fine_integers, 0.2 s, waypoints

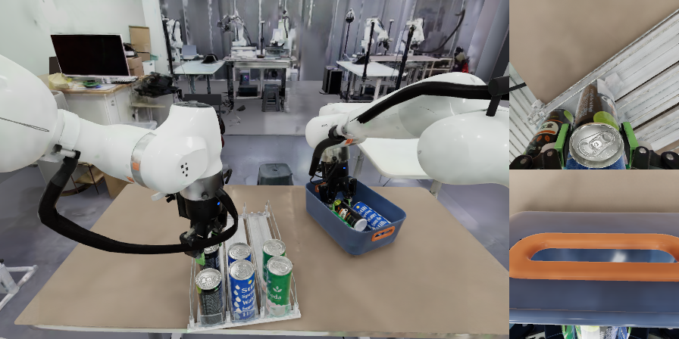R 614 -250 35, -31 -13 -94, 43 -90 -1, 53. L 324 136 119, -1 0 -100, 90 -44 -1, 54. Camera -152 17 590, 88 2 -47, 3 -100 0
61437,-25031,3510,29604,6698,-5210,5347,32374,13587,11889,-26576,-16618,183,5408

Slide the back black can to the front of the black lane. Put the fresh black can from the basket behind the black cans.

61358,-25143,4679,29637,6603,-5198,1290,34685,14041,12279,-26510,-16718,7,1417
